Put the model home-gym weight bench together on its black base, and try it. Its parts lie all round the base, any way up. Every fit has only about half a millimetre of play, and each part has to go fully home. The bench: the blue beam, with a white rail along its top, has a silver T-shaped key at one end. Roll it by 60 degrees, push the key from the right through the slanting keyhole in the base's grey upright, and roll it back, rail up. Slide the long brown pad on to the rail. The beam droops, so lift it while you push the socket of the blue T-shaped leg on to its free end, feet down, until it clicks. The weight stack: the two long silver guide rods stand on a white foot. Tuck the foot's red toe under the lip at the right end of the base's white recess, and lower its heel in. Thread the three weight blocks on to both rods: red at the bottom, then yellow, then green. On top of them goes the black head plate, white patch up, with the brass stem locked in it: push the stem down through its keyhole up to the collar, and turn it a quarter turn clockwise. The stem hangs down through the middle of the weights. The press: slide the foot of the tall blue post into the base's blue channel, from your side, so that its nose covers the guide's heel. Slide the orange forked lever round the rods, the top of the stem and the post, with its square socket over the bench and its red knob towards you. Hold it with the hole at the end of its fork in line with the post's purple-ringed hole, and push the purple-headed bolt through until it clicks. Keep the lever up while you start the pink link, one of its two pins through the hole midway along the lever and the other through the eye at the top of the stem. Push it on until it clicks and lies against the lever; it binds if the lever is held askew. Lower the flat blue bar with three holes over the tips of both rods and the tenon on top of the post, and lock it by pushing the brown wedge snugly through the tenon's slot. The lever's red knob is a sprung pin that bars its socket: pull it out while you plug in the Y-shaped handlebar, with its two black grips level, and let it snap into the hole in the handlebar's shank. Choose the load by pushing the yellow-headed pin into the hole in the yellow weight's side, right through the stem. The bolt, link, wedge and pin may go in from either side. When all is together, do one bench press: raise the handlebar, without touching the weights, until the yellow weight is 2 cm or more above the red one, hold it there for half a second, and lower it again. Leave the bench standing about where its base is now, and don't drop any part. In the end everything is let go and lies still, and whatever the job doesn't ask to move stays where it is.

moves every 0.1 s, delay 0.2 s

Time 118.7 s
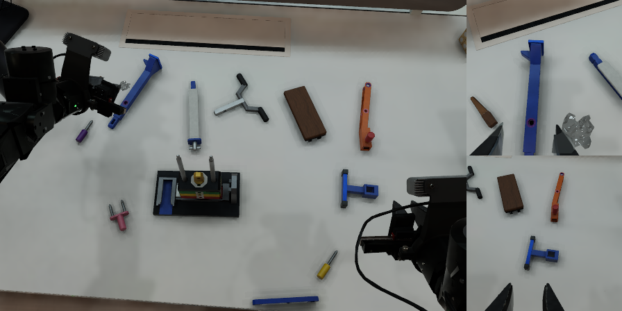C566 R566639295496560580600500505023 L443668369534564569590499456037

R516505476503492499500 L508524517502503500500
R505503488502494500500 L505508510502502500500
R498502496500495501500 L503498505
R496502501499496501500 L502493502
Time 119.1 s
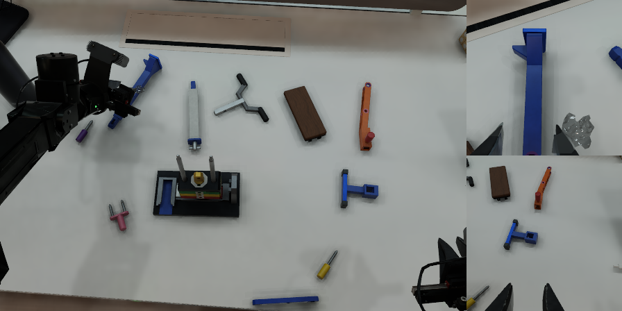C566 R575640285493557582600499510023 L446681375536564567589498454037

R497502501 L502494501
R497501501 L502495501
R497500502 L502495501
R498500501 L502495501
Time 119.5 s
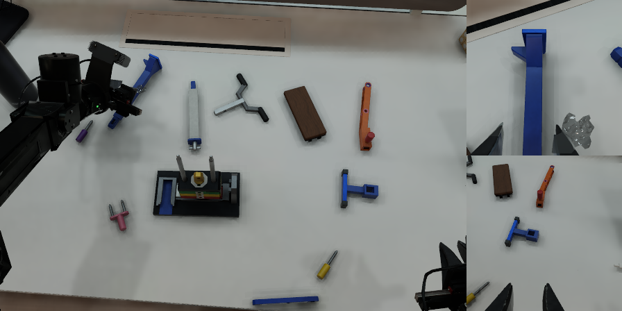C566 R574640285490557581599499512023 L446680376537564568589499453037

L501496501
L500497501
L500497501
L500498500
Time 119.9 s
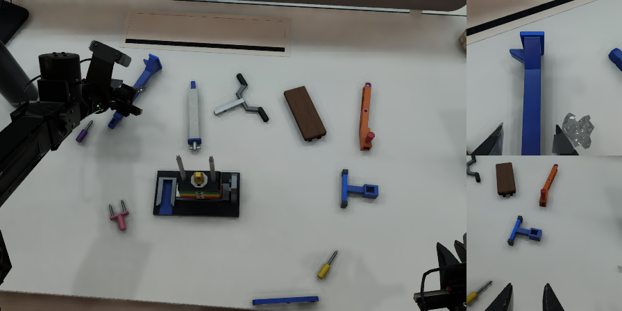C566 R574640285489558581599500514023 L446680376537563568588499453037

hold
hold
L502507505
L504514510
L505516510
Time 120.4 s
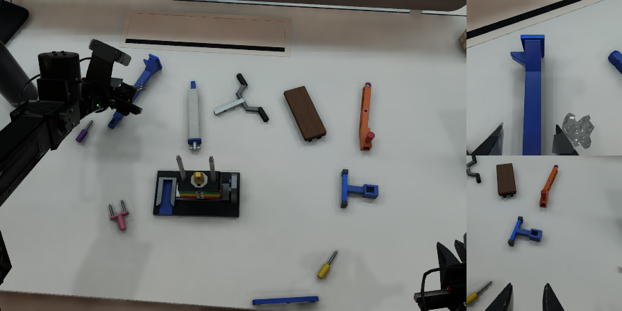C566 R574640285489558581599500514023 L446679376537563568588499453037

L504519506
L503515507
L502513507
L501513506
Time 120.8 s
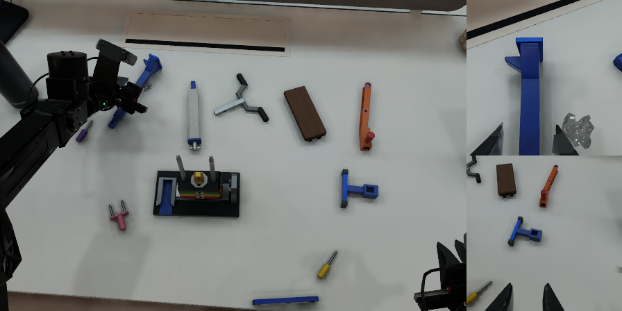C566 R574640285489558581599500514023 L448683380538562568588500452037

L500510504
L500509504
L501510505
L502512505
